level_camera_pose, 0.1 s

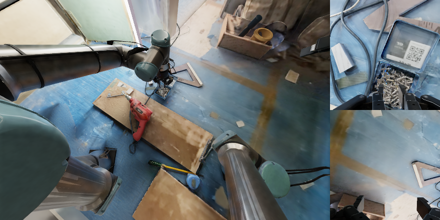R 451 233 256, -2 89 46, -100 -5 4, 87. L -22 577 374, -1 100 -2, 98 1 -21, 29. Camera 646, -1 95 33, 100 1 0
R613558314498589546400495504087 L494644343499600498598501479029

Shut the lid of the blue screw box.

R613558314498589546400495504088 L503633356495599489595501468000
